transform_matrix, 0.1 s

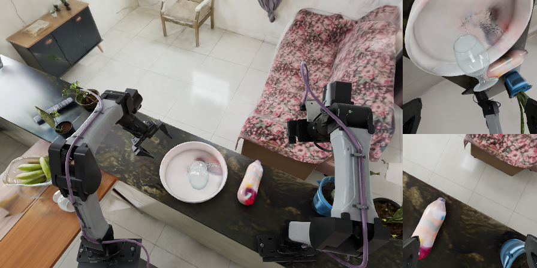R 278 -351 297, 44 0 -90, 0 -100 0, 90. L 316 126 193, -20 -60 -77, 62 -69 37, 90. Camera -136 -26 914, 57 0 -82, -2 -100 -2
right matrix: 0.898 0.002 0.439 0.278 0.002 -1.000 0.001 -0.351 0.439 0.000 -0.898 0.297; gripper: 0.090
left matrix: 0.755 0.625 -0.201 0.316 0.406 -0.685 -0.605 0.126 -0.516 0.374 -0.771 0.193; gripper: 0.090

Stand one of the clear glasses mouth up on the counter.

left matrix: 0.620 0.716 -0.322 0.309 0.436 -0.655 -0.617 0.092 -0.652 0.242 -0.718 0.183
